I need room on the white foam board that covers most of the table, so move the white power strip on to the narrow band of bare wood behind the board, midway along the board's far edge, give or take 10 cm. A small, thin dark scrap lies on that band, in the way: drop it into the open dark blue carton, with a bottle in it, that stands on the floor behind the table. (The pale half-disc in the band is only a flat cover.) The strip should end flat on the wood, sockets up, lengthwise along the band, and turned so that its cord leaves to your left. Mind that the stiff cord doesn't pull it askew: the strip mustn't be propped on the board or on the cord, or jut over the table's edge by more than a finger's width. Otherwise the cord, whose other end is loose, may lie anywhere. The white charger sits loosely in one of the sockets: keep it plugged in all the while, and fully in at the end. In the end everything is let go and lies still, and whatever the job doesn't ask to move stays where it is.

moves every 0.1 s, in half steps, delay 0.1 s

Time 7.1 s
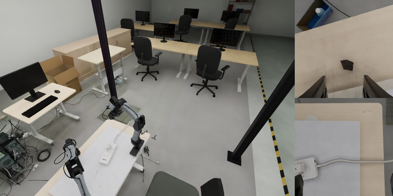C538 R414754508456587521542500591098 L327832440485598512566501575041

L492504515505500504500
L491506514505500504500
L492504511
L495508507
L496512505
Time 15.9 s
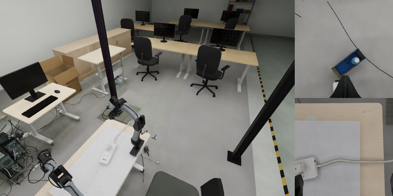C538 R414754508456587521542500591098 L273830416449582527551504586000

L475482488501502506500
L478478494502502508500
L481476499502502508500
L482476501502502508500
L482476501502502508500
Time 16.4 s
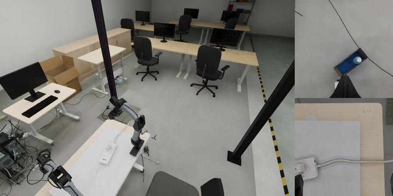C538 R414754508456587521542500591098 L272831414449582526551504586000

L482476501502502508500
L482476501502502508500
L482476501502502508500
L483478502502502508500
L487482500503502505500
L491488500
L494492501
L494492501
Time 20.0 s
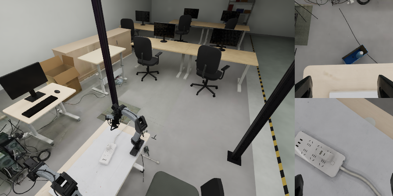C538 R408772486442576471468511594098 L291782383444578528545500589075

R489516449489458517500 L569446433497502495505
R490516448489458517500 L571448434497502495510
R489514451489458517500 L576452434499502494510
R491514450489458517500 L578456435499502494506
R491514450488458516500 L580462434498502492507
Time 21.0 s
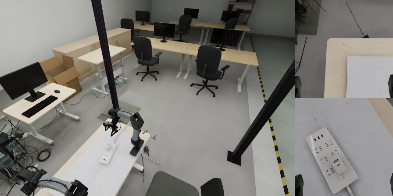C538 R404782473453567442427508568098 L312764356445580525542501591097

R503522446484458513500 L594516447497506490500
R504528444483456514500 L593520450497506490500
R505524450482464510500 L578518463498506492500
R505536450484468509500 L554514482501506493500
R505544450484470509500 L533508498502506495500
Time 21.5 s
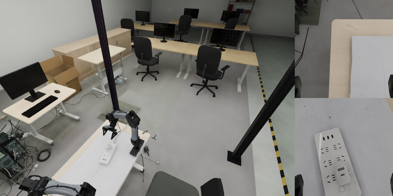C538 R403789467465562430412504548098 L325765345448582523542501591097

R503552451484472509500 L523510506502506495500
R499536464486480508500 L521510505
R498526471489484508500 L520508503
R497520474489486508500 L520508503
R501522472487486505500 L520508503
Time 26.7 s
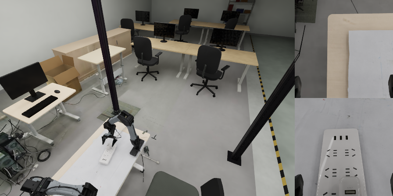C538 R403807456480553418403501524098 L329766345451583525545500589097

R512544501
R503538505503498505500
R498526505504500507500
R497524506504500507500
R497522506503500505500
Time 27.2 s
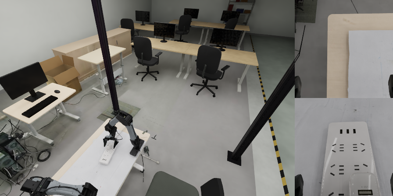C538 R406813455482553417403503523098 L329766345451583525545500589097

R496524505
R496524505
R498524505
R497520506
R498516505
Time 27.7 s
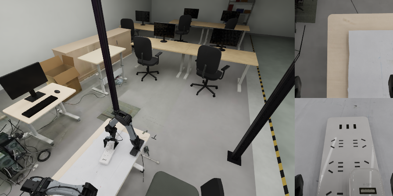C538 R406817455482553417403503522098 L329766345451583525545500589097

R497510504
R498506505
R498506505
R498504505
R498506505
R497506504
R497504504
R498504505
R500504504
R500504504
R500504504
R500504504
R500514504
R499524503
R499532503
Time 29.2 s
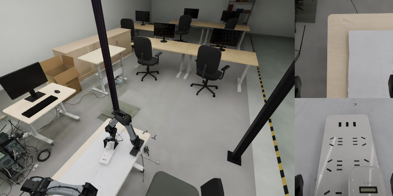C538 R406818455482553417402502522098 L329766345451583525545500589097

R498532505
R497526506
R497524506
R496524505
R498524505
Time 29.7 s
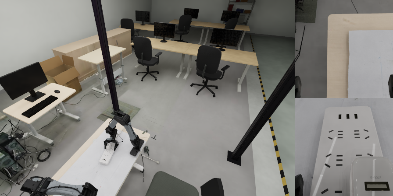C538 R406823455482553417402502522098 L329766345451583525545500589097

R498520505
R498514505
R497508504
R497506504
R500506504
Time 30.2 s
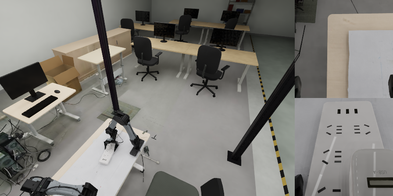C538 R406825455482553417402502522098 L329766345451583525545500589097

R500506504
R500506504
R500506504
R500506504
R500506504
R500506504
R500506504
R500504504
R499504503
R499502503
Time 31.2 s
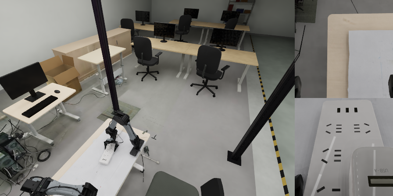C538 R406826455482553417402501522098 L329766345451583525545500589097

hold
R501502502502500499460
R501502502502500499460
R503500501502500499460
R503500501502502499460
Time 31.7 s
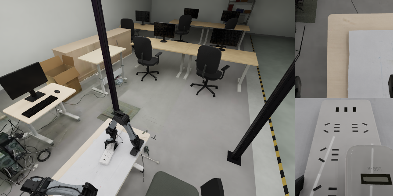C538 R405826455481553417402500522086 L329766345451583525545500589097

R503500501502502499460
hold
hold
hold
hold
hold
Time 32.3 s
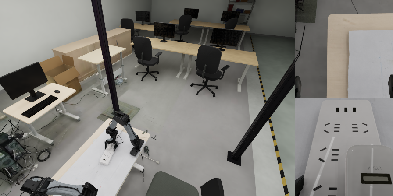C538 R406826455481552417403500523086 L329766345451583525545500589097

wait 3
R498484496
R497468490500500500490
R492450477497502499490
R486436466494502501490
R473434442489512501490
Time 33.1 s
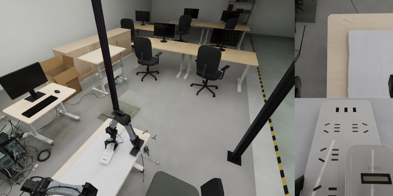C538 R406824455481556419403500523086 L329766345451583525545500589097

R461438423487522500490
R449450414485528501490
R433454414484532504490
R428458439484528509490
R418456442486530512490
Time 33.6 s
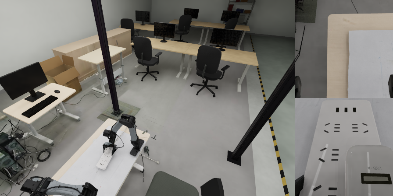C538 R404820440476558422406505533086 L329766345451583525545500589097

R412450434486528517490
R419446439486522521490
R417440431486522524490
R409438429487524525490
R416436429487518527490
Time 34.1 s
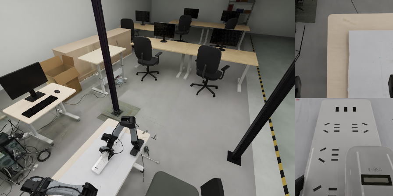C538 R397823432466561429413509549086 L329766345451583525545500589097

R412426409484518529490
R406428403482524530490
R410430426485522531490
R400426424483530532490
R394424421485538531490
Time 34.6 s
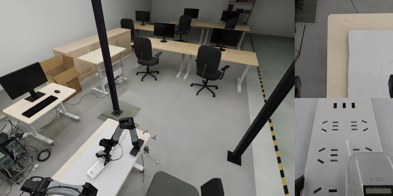C538 R392824420457563436420507560085 L329766345451583525545500589097

R383424411486548533490
R398422430483538532490
R395422432483544532490
R391420429483548532490
R382420416483554532490
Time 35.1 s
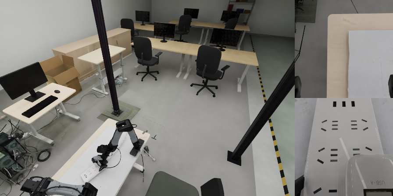C538 R384824410444565448433502574085 L329766345451583525545500589097

R401418431479542532490
R403418434479544532490
R404418436479550532490
R394418430481556533490
R397418428480558531490
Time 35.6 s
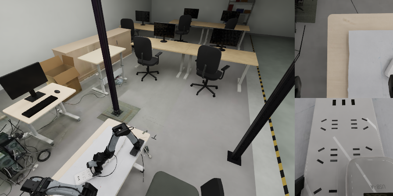C538 R374825401432565466452496588085 L329766345451583525545500589097

R404418436479560532490
R408420447479564532490
R412422459479566532490
R416422463479566532490
R426424472479566532490
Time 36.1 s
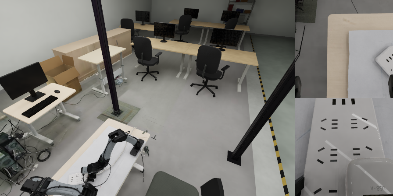C538 R365825393424564490479491597085 L329766345451583525545500589097

R432428480480566534490
R444434485480562534490
R453440493480556534490
R473450508480540531490
R484460518479526529490
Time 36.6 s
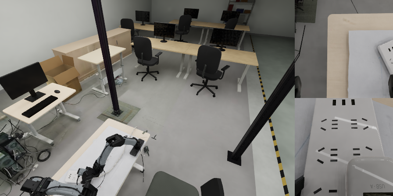C538 R359825393423562513507489599085 L329766345451583525545500589097

R483460511481518528490
R491466516485514526490
R495470516489510522490
R499474519491508521490
R497478515493506517490
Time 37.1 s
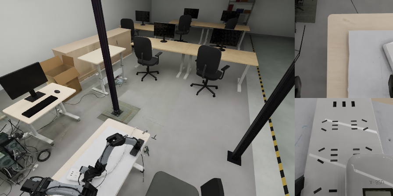C538 R362825396420559513513495599085 L329766345451583525545500589097

R492482511495504516490
R491486509499504514490
R490492507498504513490
R491496509500502509490
R492502511502502508490
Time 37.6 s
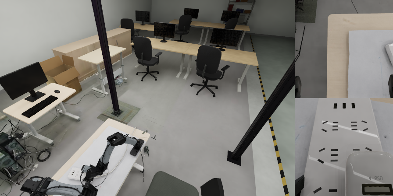C538 R363825397418557511513499599085 L329766345451583525545500589097

R492502511502502508490
R494500510504502507490
R493498508503502505490
R493498508503504505490
R493500508503504505490
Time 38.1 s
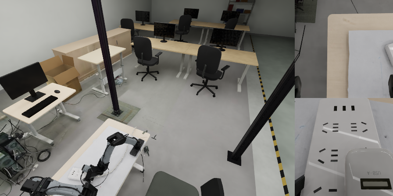C538 R363826398417556510512500599085 L329766345451583525545500589097

R493500508503504505490
R493500508503504505490
R493500508505504504490
R493500508503504505490
R493498508503504505490
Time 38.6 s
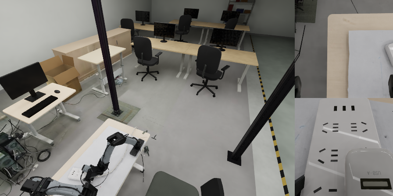C538 R363826398417556510512500599085 L329766345451583525545500589097

R493498508503504505490
R493498508503504505490
R493500508503504505490
R493500508503504505490
R493500508503504505490
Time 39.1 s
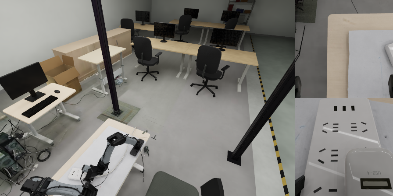C538 R363826398417555510512500599085 L329766345451583525545500589097

R493498508503504505490
R493500508505504504490
R493500508504504503490
R493498508504504503490
R493498508502504504490
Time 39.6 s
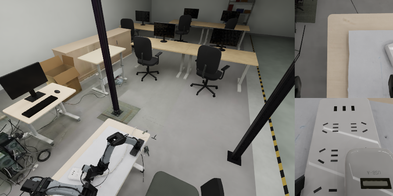C538 R363826398417555510512500599085 L329766345451583525545500589097

R493500508504504503490
R493500508504504503490
R493500508502504504490
R493500508504504503490
R493500508504504503490
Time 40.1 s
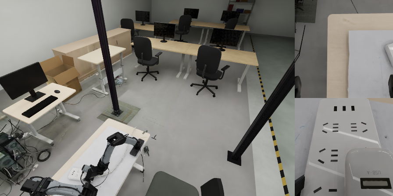C538 R363826398417555510512500599085 L329766345451583525545500589097

R493500508504504503490
R493498508504504503490
R493500508502504504490
R493498508502504504490
R493498508504504503490
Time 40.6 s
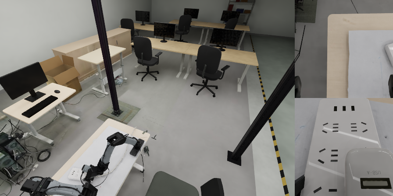C538 R363826398417555510512500599085 L329766345451583525545500589097

R493498508502504504490
R493498508502504504490
R493500508502504504490
R493500508504504503490
R493500508504504503490
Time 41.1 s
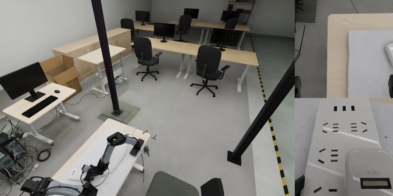C538 R363826398417555510512500599085 L329766345451583525545500589097

R493498508502504504490
R493498508502504504490
R493500508504504503490
R493498508502504504490
R493498508502504504490
R496498505
R497498504504502503490
R497498504504502503514
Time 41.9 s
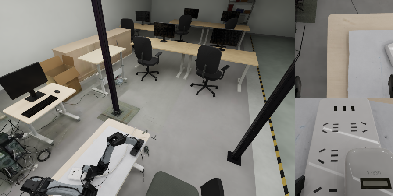C538 R363826398417555510512500599085 L329766345451583525545500589097

R497498504502502504514
R496498505502502504513
R497496495
R496496493
R496496493
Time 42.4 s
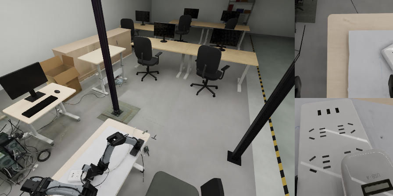C538 R363826399417555512513499599098 L329766345451583525545500589097

R496496493
R496496493
R496496493
R496496493
R496496493
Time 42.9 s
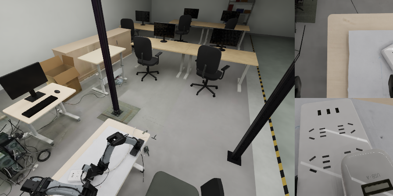C538 R363826399417555512513499599098 L329766345451583525545500589097

R496496493
R496496493
R497496495
R497496495
R497496495
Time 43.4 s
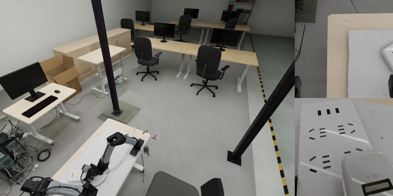C538 R363826399417554512513498599098 L329766345451583525545500589097

R497496495
R497496495
R498496496
R498496496
R498496496
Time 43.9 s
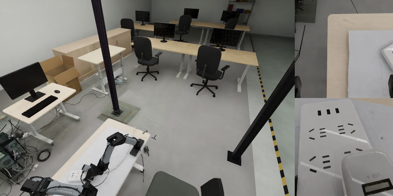C538 R363826399417554512513498599098 L329766345451583525545500589097

R498496496
R498496496
R496496497
R500496496499490503500
R502496495499480503500
R506496490498472501500
R508494489497466499500
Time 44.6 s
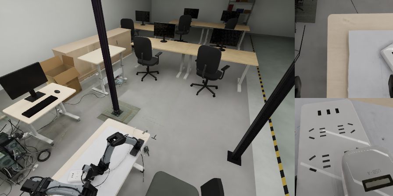C538 R363826399415552509510498600098 L329766345451583525545500589097

R510496490499462494500
R512496489499460494500
R509492488500470496500
R503480485496478497500
R502472483496486500500
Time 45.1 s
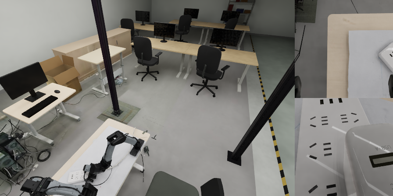C538 R364829399416554497494497600098 L329766345451583525545500589097

R501474486494488501500
R502474487494490501500
R502474487494490501500
R502474487493492499500
R502474487493492499500
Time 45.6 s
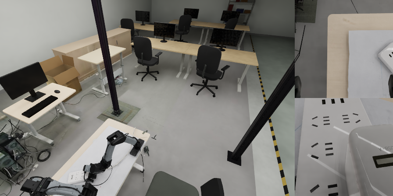C538 R364829398416554495492496600098 L329766345451583525545500589097

R502474487493492499500
R502474487493492499500
R502474487493492499500
R502474487493492499500
R501476490496494500500
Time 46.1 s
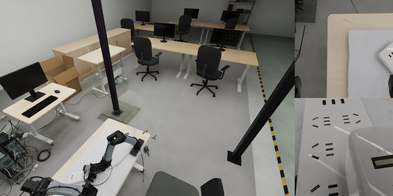C538 R364828398416554493490497600098 L329766345451583525545500589097

R502484495
R502496499
R503504501
R504504503
R504504503
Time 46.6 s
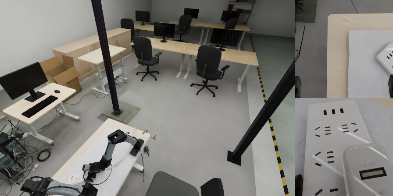C538 R364825396416553490488499599098 L329766345451583525545500589097

R504504503
R504504503
R504504503
R504504503
R502504504
R501504502
R502486504500498500500
R501468506502494499500
R504446512501494497500
R502434517
R506430528503498494500
R512432535506500490500
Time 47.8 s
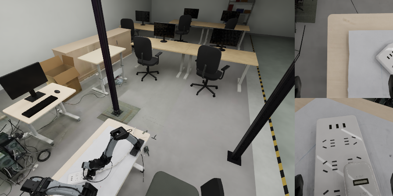C538 R364814397416553486485501599098 L329766345451583525545500589097

R513430545507502487500
R511424551508504485500
R510416569507508483500
R510410586507510480500
R522442595507514480500
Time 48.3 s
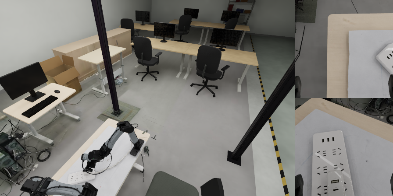C538 R366796406418557488487502599098 L329766345451583525545500589097

R530476589507514480500
R535508572507512480500
R532524560507510480500
R524528544507508483500
R518524538504508486500
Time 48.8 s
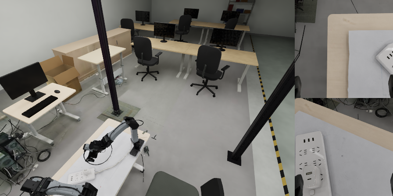C538 R370787421422562495494500600098 L329766345451583525545500589097

R515518533501508490500
R515516533500508491500
R512512530501508493500
R509512525499508494500
R508514523499508494500
